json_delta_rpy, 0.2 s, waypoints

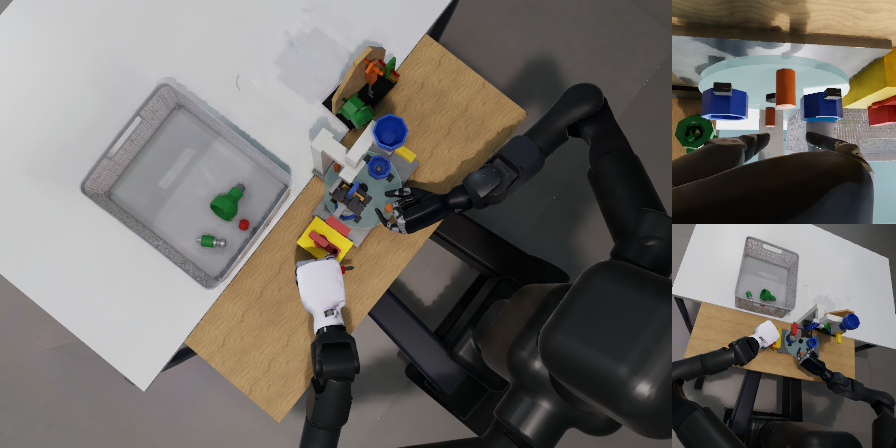R 382 -60 89, 82 10 -56, -12 99 1, 30, tips -31 95 160, -34 144 176, -32 94 110, -52 98 108, -68 101 103. L 391 120 111, 12 -7 -99, 65 -75 13, 15, tips -5 114 158, -5 155 166, 9 105 109, 27 109 111, 48 115 108. Camera 356 140 1351, 6 -8 -99, -81 -59 0

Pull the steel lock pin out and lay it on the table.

{"right": {"position": {"x": 0.1, "y": 0.0, "z": 0.1}, "grip": 0.59, "thumb": {"thumb_x": 0.0, "thumb_y": 0.8, "thumb_z": -0.3}, "index": {"index_x": 0.0, "index_y": -0.8, "index_z": -0.1}}, "left": {"position": {"x": 1.4, "y": 23.9, "z": -19.7}, "rotation": {"roll": -5.4, "pitch": 8.3, "yaw": 3.9}, "grip": 0.00, "thumb": {"thumb_x": 0.0, "thumb_y": -0.1, "thumb_z": 0.0}, "index": {"index_x": 0.0, "index_y": -0.1, "index_z": 0.0}, "little": {"little_x": 0.0, "little_y": 0.0, "little_z": -0.1}}}
